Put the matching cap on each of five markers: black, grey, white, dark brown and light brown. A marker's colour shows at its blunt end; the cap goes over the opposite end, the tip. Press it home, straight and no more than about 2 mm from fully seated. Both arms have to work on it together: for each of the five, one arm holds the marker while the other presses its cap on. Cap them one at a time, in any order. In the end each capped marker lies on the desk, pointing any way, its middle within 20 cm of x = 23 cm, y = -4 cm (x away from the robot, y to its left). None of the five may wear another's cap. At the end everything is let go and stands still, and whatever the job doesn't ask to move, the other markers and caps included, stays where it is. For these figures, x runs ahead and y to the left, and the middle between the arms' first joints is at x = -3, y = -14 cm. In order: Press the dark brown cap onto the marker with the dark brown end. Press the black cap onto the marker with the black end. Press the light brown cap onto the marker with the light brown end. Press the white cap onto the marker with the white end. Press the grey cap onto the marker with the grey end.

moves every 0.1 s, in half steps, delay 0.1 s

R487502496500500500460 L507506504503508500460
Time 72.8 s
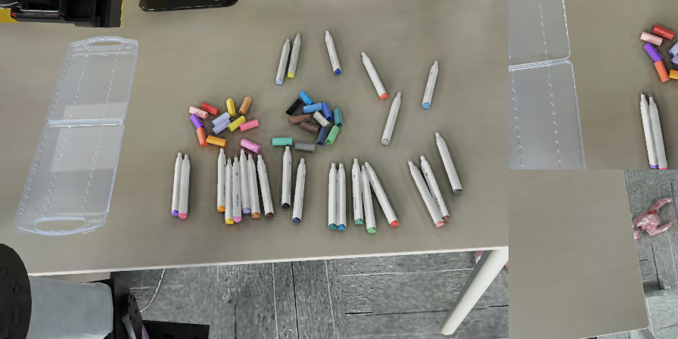C558 R623575332502588547600502492094 L446574344501588548600503493094

R474502493501500501460 L513514507504514498460
R437504483503500503460 L533534514511536497460
R408500473506502505464 L552544520520554493464
R372498462510506507473 L576556532531578487473
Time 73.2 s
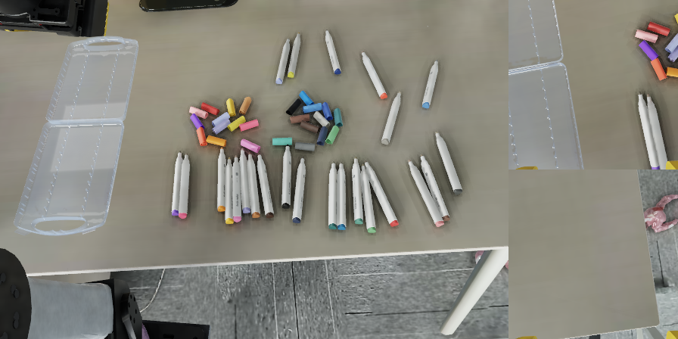C558 R614577330499589546600502497030 L448581345508588547598501482030

R357500455510512509490 L593560544539594481490
R347504454512516511500 L603564554541606476500
R351508458510524512500 L609564556544612470500
R355508462510530512500 L610564558542614463500
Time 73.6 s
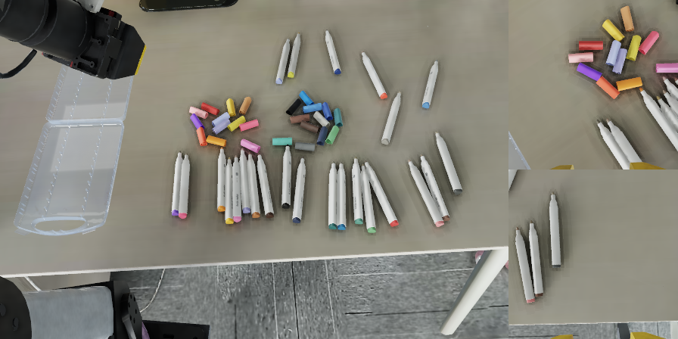C558 R584578321491587548600506506021 L461595350539580546580495441020

R357506467510534512500 L611570553538616459500
R357508472512534511500 L605562542534608457500
R355502475515534514500 L600552530529602456500
R355494475516532515500 L586524519525582461500
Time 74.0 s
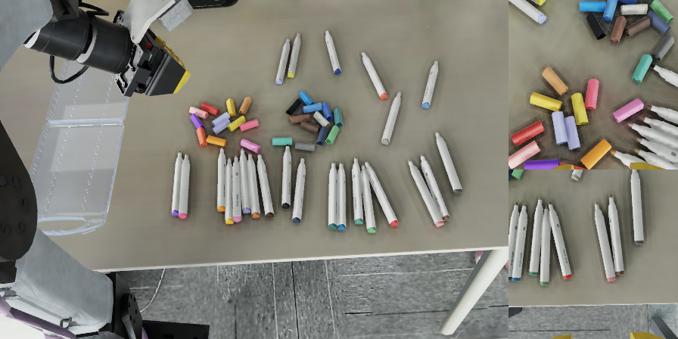C558 R556583313490587549600509504021 L475612359571567522539489409021

R353490477518530516500 L568502511521564465500
R373490481516526515500 L545486495514540472500
R396492483515522511500 L529480486508524480500
R439490493513520507500 L519478482501512484500
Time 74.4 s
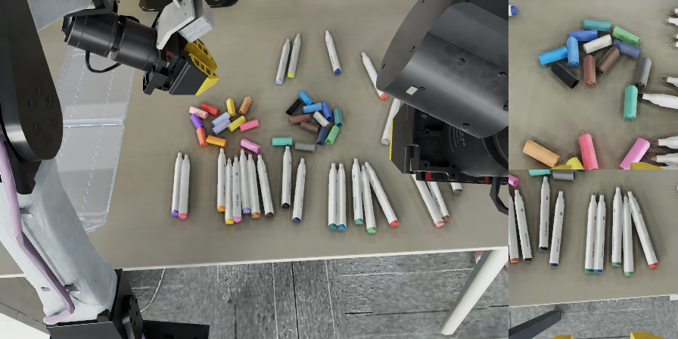C558 R531584307488584553599515498021 L482615363581558510514497401020

R466486499512516505500 L516480485498508487500
R496488504510512501500 L514482488495506487500
R509488505507510498500 L514484488494504489500
R512488505507506495500 L512488490494502492500
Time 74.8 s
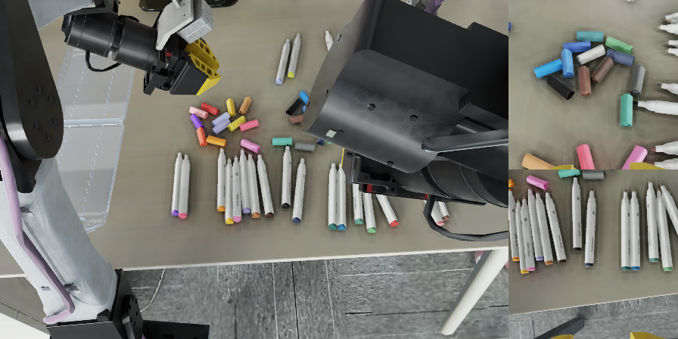C558 R525583306487582556598520494021 L483613362583555508511498401020

R512490505507506495500 L508496491494502495500
R509492505507504495500 L504498496
R509492505507504495500
R507494504507502495500
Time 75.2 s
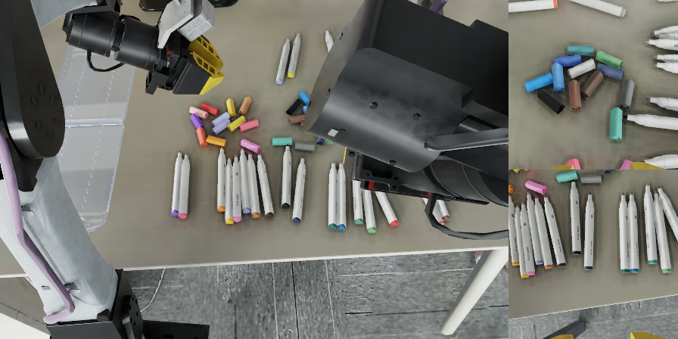C558 R526583306488581557598519492021 L484612361584553506510495401020

R506496503
R504498501
hold
hold
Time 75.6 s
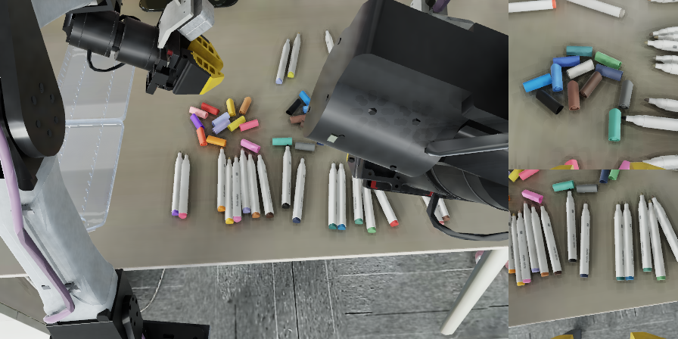C558 R527582307490580559598518492021 L484612361584553506510495401020

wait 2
R492512500 L507506501500504506500
R486522503501498499500 L517512502499508513500
R468556511507494498500 L543526504501522531500
R451588518511490494500 L561540502501532547500
